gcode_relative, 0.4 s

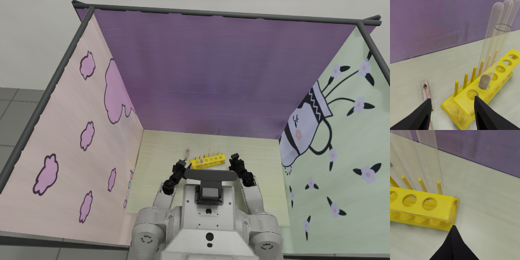R 448 -169 129, 75 37 -55, 44 -90 0, 0. L 406 106 165, 83 -44 -35, -46 -89 1, 45. Camera -85 48 1453, 49 1 -87, 4 -100 1

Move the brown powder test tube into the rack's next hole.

T1 G91 G1 X1.0 Y8.6 Z3.4 A-0.8 B1.6 C4.0 S0.0
T2 G91 G1 X-6.7 Y-23.3 Z6.2 A-0.2 B0.1 C-4.4 S46.4
